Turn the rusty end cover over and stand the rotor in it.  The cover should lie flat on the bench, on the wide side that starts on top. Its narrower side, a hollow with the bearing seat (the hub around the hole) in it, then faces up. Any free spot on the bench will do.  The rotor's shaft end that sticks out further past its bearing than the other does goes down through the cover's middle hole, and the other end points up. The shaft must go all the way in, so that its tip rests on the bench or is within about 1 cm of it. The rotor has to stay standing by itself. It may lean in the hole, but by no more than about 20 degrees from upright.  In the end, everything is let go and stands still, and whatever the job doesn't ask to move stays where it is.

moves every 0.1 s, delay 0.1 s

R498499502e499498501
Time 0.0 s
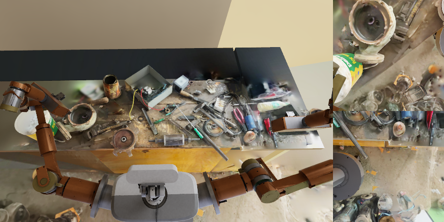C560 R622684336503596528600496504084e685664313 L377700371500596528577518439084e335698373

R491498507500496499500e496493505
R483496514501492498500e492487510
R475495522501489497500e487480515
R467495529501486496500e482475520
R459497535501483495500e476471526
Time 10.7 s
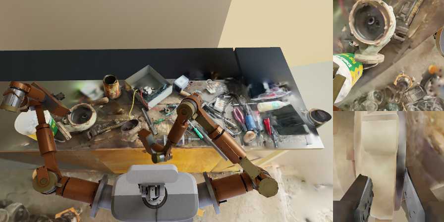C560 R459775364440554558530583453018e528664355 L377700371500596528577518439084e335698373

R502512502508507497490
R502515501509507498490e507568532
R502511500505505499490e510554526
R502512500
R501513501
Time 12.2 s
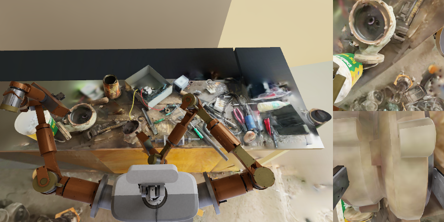C560 R457779367446547570528588462067e536694371 L377700371500596528577518439084e335698373

R499493504500500500517
R499494503500500500513
R501503500
R502511498
R503514497
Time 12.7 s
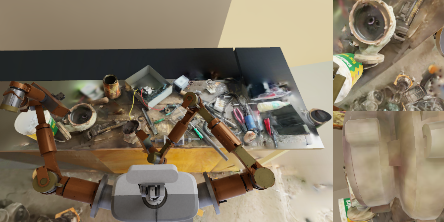C560 R457779368446547569529588462084e536694372 L377700371500596528577518439084e335698373

R504515496
R503512497
R503512497
R503514496e502519502
R503515496e503521502
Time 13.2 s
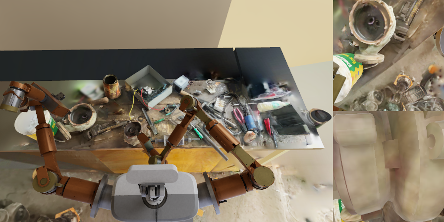C560 R458785366446547570528588462084e535700371 L377700371500596528577518439084e335698373

R503515496
R503512497
R506506494
R508502490e503511502
R509501489e504512502
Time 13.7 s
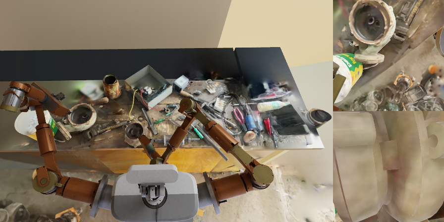C560 R460789364446547570528588463084e535706372 L377700371500596528577518439084e335698373

R507501489
R505502494
R505498493
R507494491
R506496494e503503502
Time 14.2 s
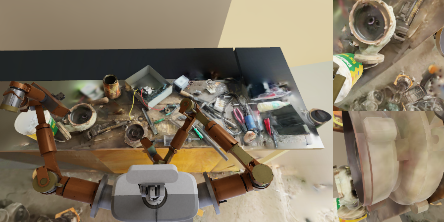C560 R463788360446546570527589463084e536708372 L377700371500596528577518439084e335698373

R504494497e504501502
R503490497
R503487496
R503487497
R503491498
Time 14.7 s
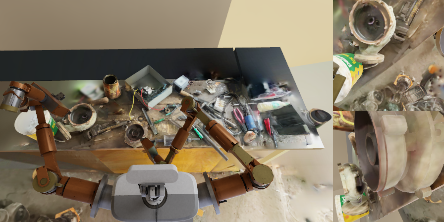C560 R464782358446547570527589462084e536706372 L377700371500596528577518439084e335698373

R502496498
R502500499
hold
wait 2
R502499502499502499500e502499501
R506495509496507500500e507498505
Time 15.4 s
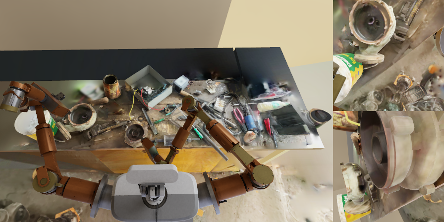C560 R465781358447548570528588461084e538704373 L377700371500596528577518439084e335698373

R513488518492513502500e516496510
R520481525488518502500e524494514
R525475528486522503500e530492517
R529469528483525504500e534491517
R532462526481526505500e539489518
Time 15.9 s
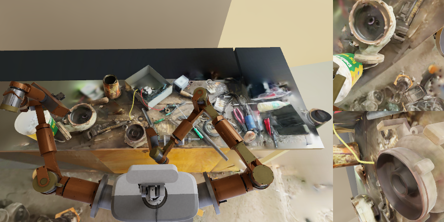C560 R475770370470563572507577436084e550701380 L377700371500596528577518439084e335698373

R534456523481525506500e543487517
R535451518480522507500e545485515
R535447514480520508500e547485513
R535445511482517509500e545485510
R533447507485513509500e542485508
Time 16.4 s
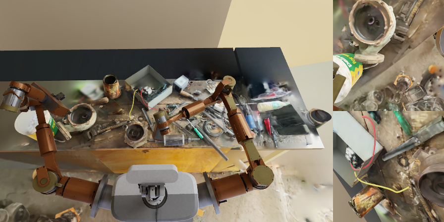C560 R493744379486583553470548417084e571694387 L377700371500596528577518439084e335698373

R530451504487510508500e537486505
R526457501489508507500e530488503
R520467500493505505500e523491501
R512481500496503503500e513495501
R505494500e506499500
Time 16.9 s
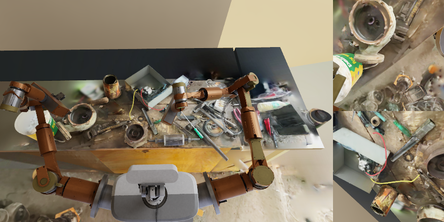C560 R505724381482590541455529416084e585689390 L377700371500596528577518439084e335698373

hold
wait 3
L503501500e501500500
L510503501499500499500e502501501
L519506503498501497500e504502502
L529510504497502496500e506503503
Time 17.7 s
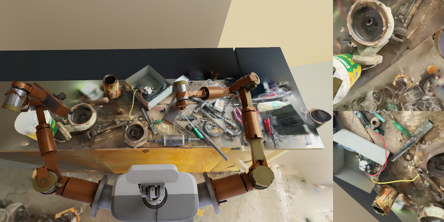C560 R505724381482590540454529416084e586688390 L381701372502596527577515438084e336699374

L538513506497502496500e508503503
L546516508497502495500e510503504
L553519509497503493500e511505505
L559523511497503493500e513506505
L563526513498504492500e514506506
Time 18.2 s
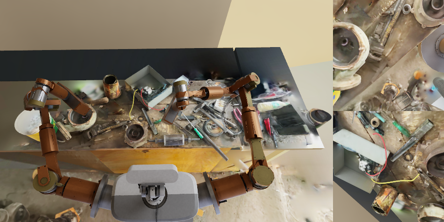C560 R505724381482590540454529416084e586688390 L407710377514597521575503434084e341701376

L566529514499505492500e516508506
L569532515500505492500e518508506
L571535514501507491500e518509506
L570537513503508491500e518510506
L570540511504509492500e520511506
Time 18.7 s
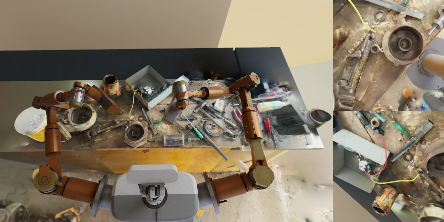C560 R505724381482590540454529416084e586688390 L443727386532592521567493426084e350705379

L568541507504511492500e521512505
L566542503505512491500e520513504
L562542498506513491500e519513504
L558542493506514492500e520513503
L554541487506515493500e520513503
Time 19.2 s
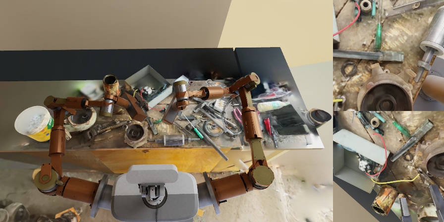C560 R505724381482590540454529416084e586688390 L478748387551583520547493412084e360711382

L549540481505516493500e519512502
L543537477505516493500e517512501
L537534475504515493500e516512501
L531531473504514494500e515511500
L525527472503513495500e513510500
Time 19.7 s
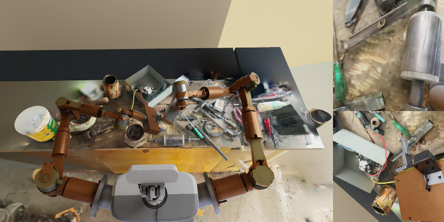C560 R505724381482590540454529416084e586688390 L500767376566575511520498402084e369717383

L520523474502512496500e511509500
L515518478502509496500e509507500
L510513484501507497500e506505500
L505508491501504499500e503503500
L502503496e502501500
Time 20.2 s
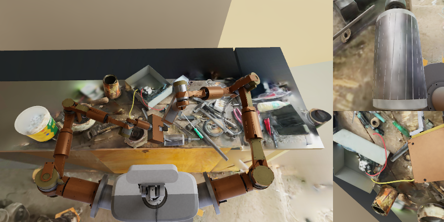C560 R505724381482590540454529416084e586688390 L507775367571570503504501400084e373720383

hold
hold
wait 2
L499506498
L499511496
L498514495499499500500
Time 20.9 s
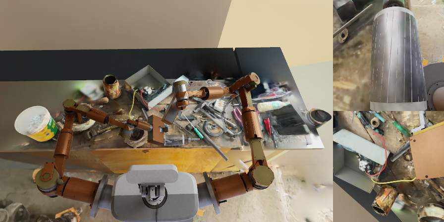C560 R505724381482590540454529416084e586688390 L507778366571570504504501400084e373723383

L499513496
L501513497
L503513499e503518495
L504514500e503519495
L505514499
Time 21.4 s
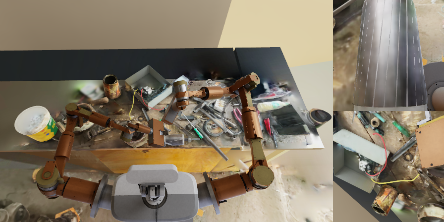C560 R505724381482590540454529416084e586688390 L508785364571570503505500400084e374730381

L505514500
L503509500
L502509500
L504511500
L504513500
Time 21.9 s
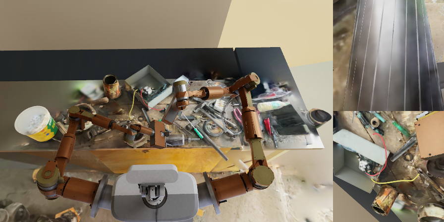C560 R505724381482590540454529416084e586688390 L510790365571570503505500400084e375735379

L504514499e503515495
L504514499e503516494
L503509499
L501503500500500500460
L500500500500500500460
